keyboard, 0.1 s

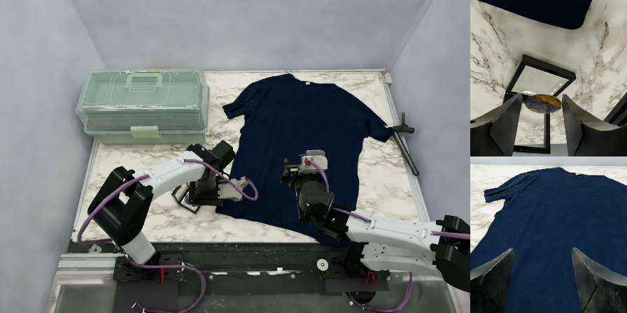R 173 781 419, -3 8 100, 100 0 3, 64. L -132 917 358, -3 100 -3, -3 -3 -100, 41. Camera 961, -1 87 49, 100 1 0

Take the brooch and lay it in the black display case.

L> f2 x7
